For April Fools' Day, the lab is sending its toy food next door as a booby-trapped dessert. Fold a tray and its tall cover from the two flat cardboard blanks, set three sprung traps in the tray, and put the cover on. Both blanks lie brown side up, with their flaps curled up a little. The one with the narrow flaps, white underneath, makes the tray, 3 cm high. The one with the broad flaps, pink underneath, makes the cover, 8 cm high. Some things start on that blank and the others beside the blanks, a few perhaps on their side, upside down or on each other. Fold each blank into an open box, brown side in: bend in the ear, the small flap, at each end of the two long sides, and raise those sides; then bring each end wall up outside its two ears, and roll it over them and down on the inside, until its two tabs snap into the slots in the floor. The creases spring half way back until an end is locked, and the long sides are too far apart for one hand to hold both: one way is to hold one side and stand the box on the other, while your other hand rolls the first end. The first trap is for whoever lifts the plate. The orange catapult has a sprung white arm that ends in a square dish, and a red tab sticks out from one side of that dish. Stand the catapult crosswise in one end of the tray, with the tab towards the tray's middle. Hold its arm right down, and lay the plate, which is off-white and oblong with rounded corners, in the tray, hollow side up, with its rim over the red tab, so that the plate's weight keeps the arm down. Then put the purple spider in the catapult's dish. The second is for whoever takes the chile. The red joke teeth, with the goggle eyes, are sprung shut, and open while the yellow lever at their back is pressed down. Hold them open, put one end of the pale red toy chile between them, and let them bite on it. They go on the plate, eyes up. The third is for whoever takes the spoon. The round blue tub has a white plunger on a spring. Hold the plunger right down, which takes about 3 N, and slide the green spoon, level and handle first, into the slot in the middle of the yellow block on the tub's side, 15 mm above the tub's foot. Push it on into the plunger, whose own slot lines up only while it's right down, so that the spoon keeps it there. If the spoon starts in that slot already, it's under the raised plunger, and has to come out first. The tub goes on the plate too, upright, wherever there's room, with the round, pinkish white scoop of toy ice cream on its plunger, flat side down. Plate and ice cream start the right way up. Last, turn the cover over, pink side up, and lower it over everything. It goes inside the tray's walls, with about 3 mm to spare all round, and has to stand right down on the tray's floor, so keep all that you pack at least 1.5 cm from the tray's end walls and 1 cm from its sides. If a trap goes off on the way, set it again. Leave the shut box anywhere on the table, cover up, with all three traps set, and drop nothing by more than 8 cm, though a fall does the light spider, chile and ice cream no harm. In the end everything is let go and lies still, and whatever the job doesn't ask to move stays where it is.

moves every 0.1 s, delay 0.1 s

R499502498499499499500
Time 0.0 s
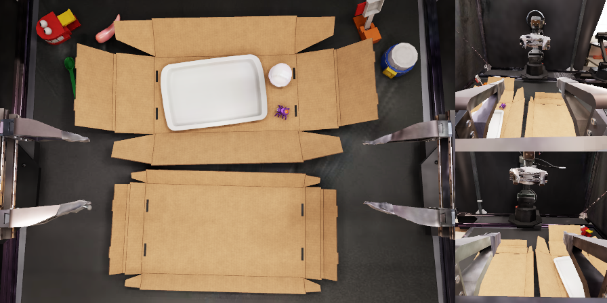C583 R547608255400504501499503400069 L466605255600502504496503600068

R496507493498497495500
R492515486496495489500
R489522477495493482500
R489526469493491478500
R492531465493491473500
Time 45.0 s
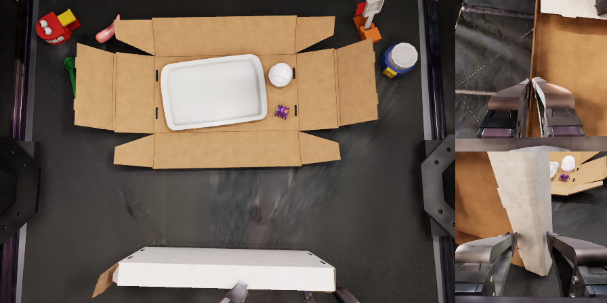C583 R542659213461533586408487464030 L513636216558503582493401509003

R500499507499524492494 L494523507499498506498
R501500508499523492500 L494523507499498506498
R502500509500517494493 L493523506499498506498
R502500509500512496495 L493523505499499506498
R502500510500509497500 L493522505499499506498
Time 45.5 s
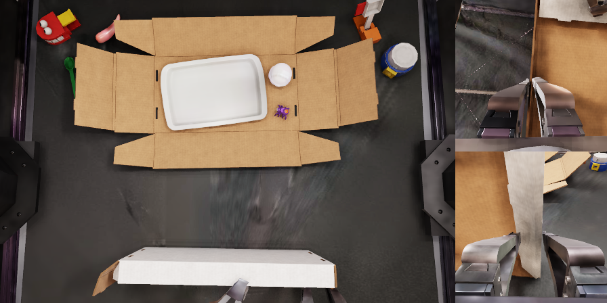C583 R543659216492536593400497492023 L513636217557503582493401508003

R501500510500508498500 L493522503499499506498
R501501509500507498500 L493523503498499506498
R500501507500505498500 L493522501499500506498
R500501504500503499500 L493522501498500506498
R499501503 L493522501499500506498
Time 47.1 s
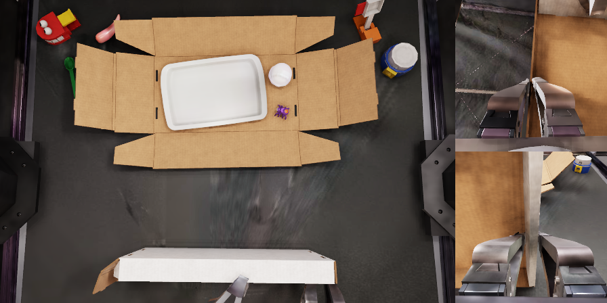C583 R545659219503536593400501503010 L513636218556503583493401508003

R496500500500498501492 L493522501498500506498
R497500500500498501492 L493522501499500506498
R497500500500499501492 L493521501498500506498
R496499500 L493522501498500506498
R497500500 L493522501499500506498
R496499500 L493522501499500506498
R497500499 L493521501498500506498
R497500499 L493522501498500506498
R496499499 L493522501499500506498
R497499499 L493522501499500506498
R497500500 L493521501498500506498
R496500500 L494522500498500506498
R496499499 L493521501499500506498
R496499499 L493522500499500506498
R496499500 L493522501499500506498
R496499499 L495516501499500504514
R497500499 L497511501499500503511
R499500500 L498505499500500502520
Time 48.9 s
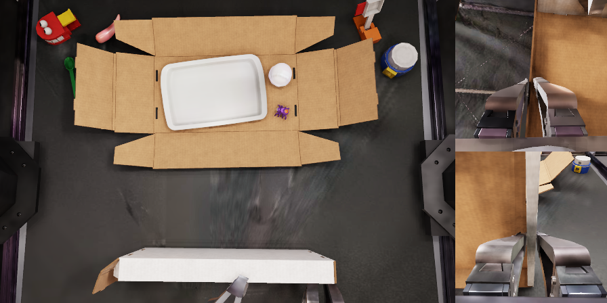C583 R545659219503536593400501503009 L513637218556504583494401509010

R501500500500500500492 L500496500501500499512
R502501500 L499496500501500499508
R503501500 L499496499
R503499503493501500493 L489497489
R503497507486501500493 L480497476
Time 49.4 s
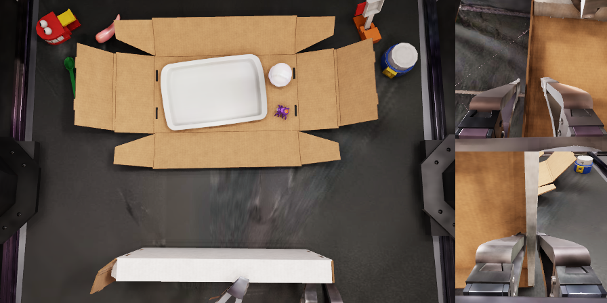C583 R544659220502536593400501502009 L513638218557504582494401509026

R503497507485501500493 L479498475
R502498504484500500493 L471495479
R504499501484500500493 L464493491
R504499501484500500493 L459490497
R505500499483499500493 L456490502498502505500
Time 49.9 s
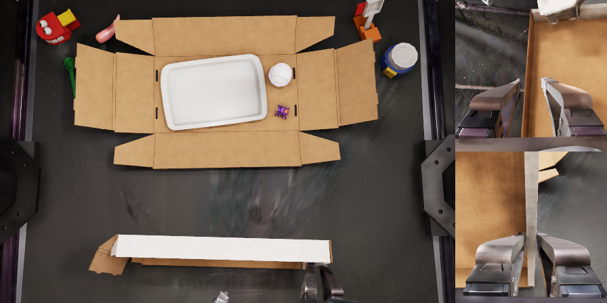C583 R544659223503555584400501503009 L503637210557503582494401508026

R505500498482499500493 L454495505498505510500
R504500497484499499493 L459498506497505511500
R504502496482499499493 L462504507497507514495
R505504496479499500493 L463510510497509517495
R505506494477498500493 L463514511497510520494
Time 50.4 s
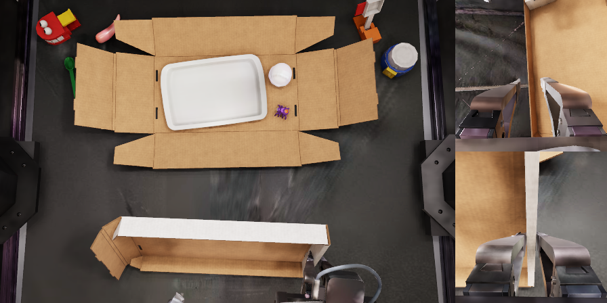C583 R544660223503574568400501503009 L487637211561515577509401512024

R505507494476498500493 L463516510497510520500
R504509493476499500493 L464516511496511520495
R504510493476499500493 L464516511496512520500
R504511493476500501493 L464517511497513519500
R504511493476500501493 L463519511498513519500
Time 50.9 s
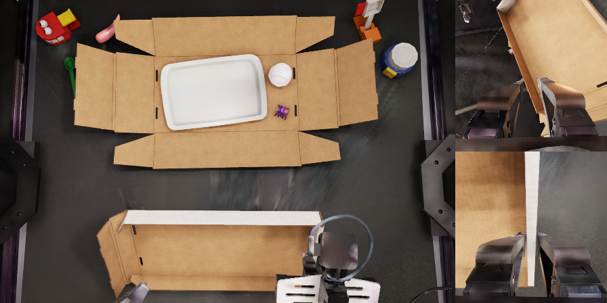C583 R544664222503592538400503501009 L474643213566539564539409515016

R504512493476500501493 L463519510497514518495
R504512494476500501493 L464519511497514518495
R504513494476500501493 L464520512497515518495
R504515494476501500493 L464520512498515518500
R503516494476502501493 L464522512498516517500
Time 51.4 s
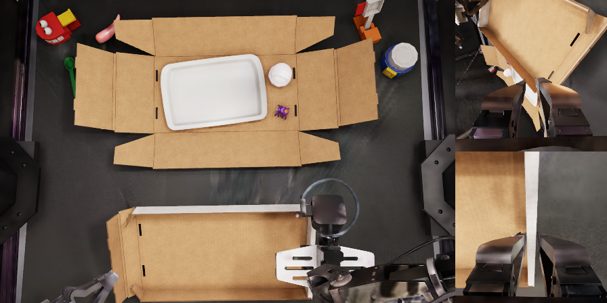C583 R544670221503600505400503498009 L460649216565560547563423510010

R502515495477502501493 L466522512498516516500
R502510495484502501493 L475517510499510511500
R502511495488502500493 L478517509499509511500
R504513494489501499493 L479518509500510511500
R504515496489501499493 L479518508500510511500
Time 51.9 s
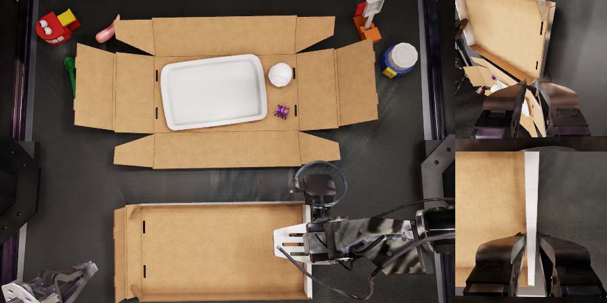C583 R544675221502598479400501497009 L450655218561573531577436501009

R503512497493502499493 L485515508500506508500
R503507496496502499493 L489515507500505507492
R503505496 L492516507501505506492
R504504496 L493517507501505506500
R504503496 L493516507501505506500
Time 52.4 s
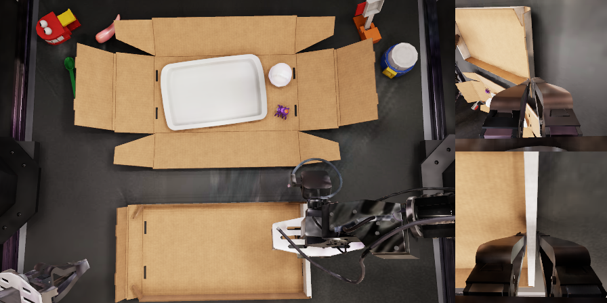C583 R544678221502596472400501498009 L446658218558579522581442494000

R505504496 L493516508501505506500
R505504497 L493516508501504506500
R503504497 L493515508501504505500
R503503497 L494512507501502504500
R504503497 L494509507502501503500
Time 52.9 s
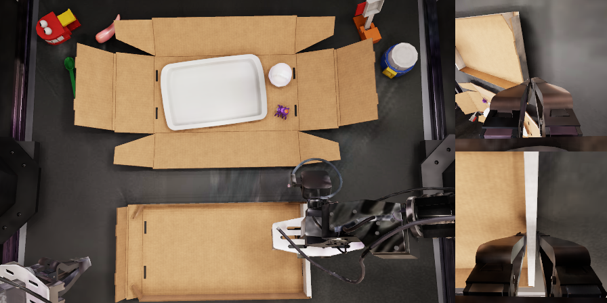C583 R544678221502596472400501498009 L445662218555582516583446489000

R504504497 L494509507503500503500
R503503497 L494508508503500503500
R504503497 L494508507503500503500
R503503497 L496507506
R503503497 L497505504
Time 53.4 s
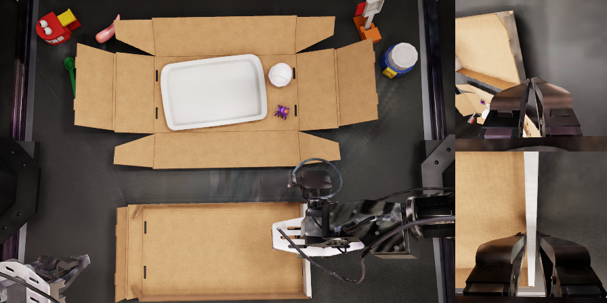C583 R544678221502596472400501498009 L444663219554583517584448488000

R504503497 L499503503
R504504497
R504504497
R503504497
R503503497
R504504498 L501513499
R504503497 L502526499
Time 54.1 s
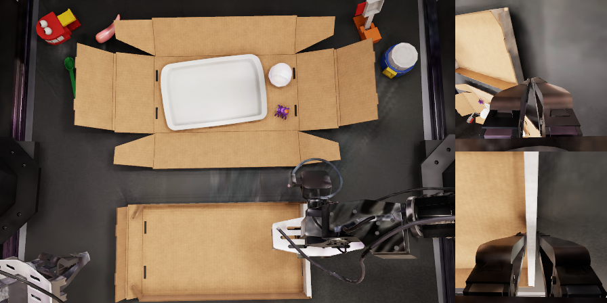C583 R544678221502596472400501498009 L444665220553583518585449488000

R504503497 L506532499500499500500
R504504497 L510532499
R504504497 L515524500500499499500
R504504497 L516517501
R504504497 L518507500500500498500
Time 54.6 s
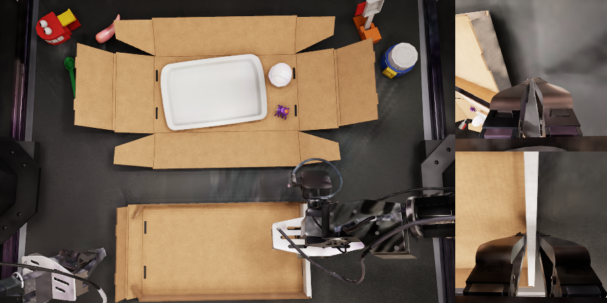C583 R544678221502596472400501498009 L448677220552583519585449489000

R503503497 L520500497499501497500
R503503497 L519490495498501494500
R504504497 L516484495498501492500
R504503497 L515481494498502488514
R503504498 L515479494498503485505
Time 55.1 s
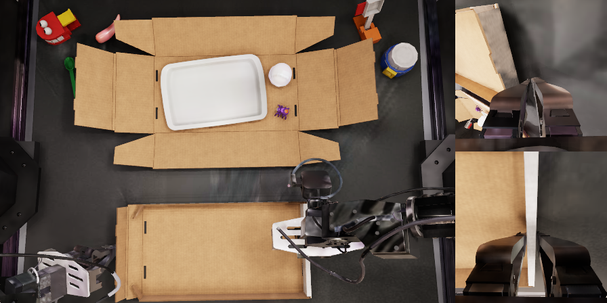C583 R544678221502596472400501498009 L454677221557580519582444488002

R503503497 L517486496498504487506
R504503497 L518494497499505490500
R504504497 L520496499500504490521
R504504497 L520496500500503490519
R504504497 L520497500500502493520
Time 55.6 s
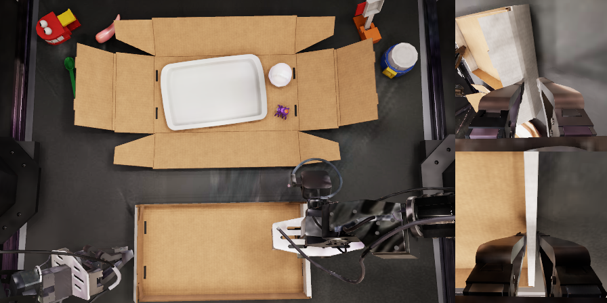C583 R544678221502596472400501498009 L461673220570570516571431486019

R504503498 L519498501501501497511
R503503497 L515499501500498507506
R503504497 L511500498499496515500
R504504497 L508499497497493519500
R503503497 L505499495496492520500
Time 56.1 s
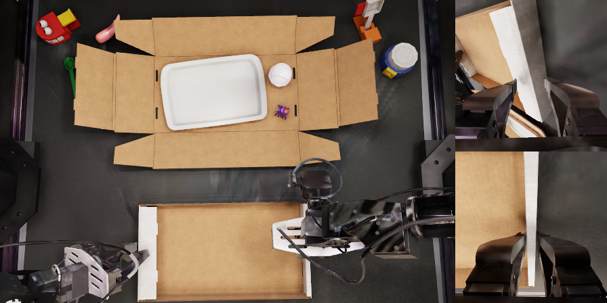C583 R544678221502596472400501498009 L466675221563575518577439482035

R504504497 L504499495496491520496
R504504497 L503500495496490520500
R504504497 L502500495497491521494
R503503497 L501501495497491522500
R503504497 L501502495498492522494
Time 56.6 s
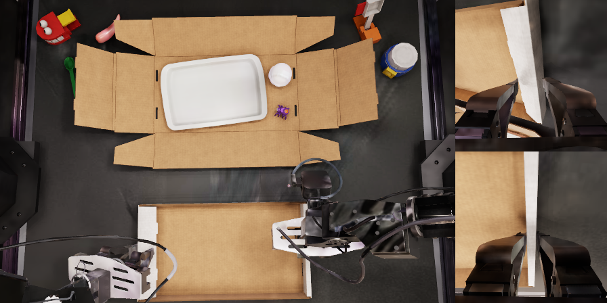C583 R544678221502596472400501498009 L467676221534592521594467490030

R504504497 L500502496498492521495
R504503497 L499503495498493517493
R503503497 L499503496498495513495
R504504498 L498503495499496511500
R504503497 L499502496499497508500
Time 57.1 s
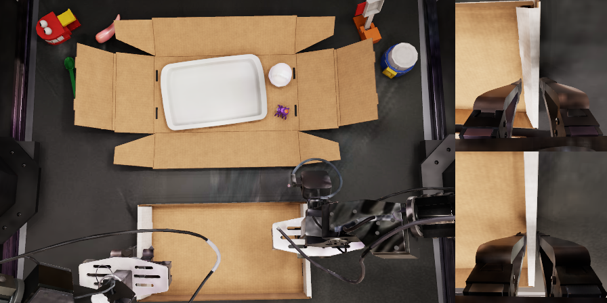C583 R544678221502596472400501498009 L466679221505597522600495499021

R504504497 L500499495499499504500
R504504497 L502497496
R504503497 L501497496
R504504497 L502497496
R503504497 L501497496
R504504497 L501497496
R504504497 L502496496
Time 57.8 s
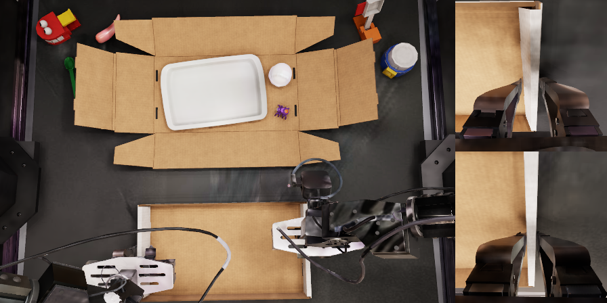C583 R544678221502596471400501498009 L465680221499598522600500501021

R504504497 L502497496
R503503497 L502497497
R504503497 L502498499
R504504497 L501498499
R504504497 L501498499
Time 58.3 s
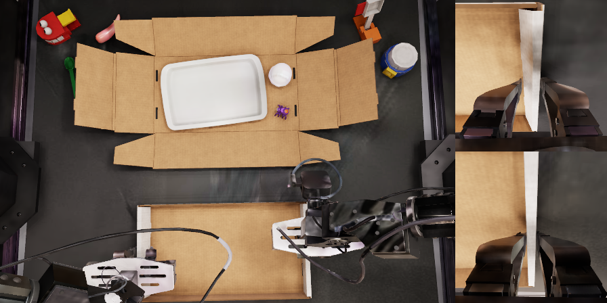C583 R544678221502596471400501498009 L465680221499598521600501502021

R503503498 L501498499
R503503497
R503503497
R504503497 L500499500500500500480
R503503497 L500499500499500500480
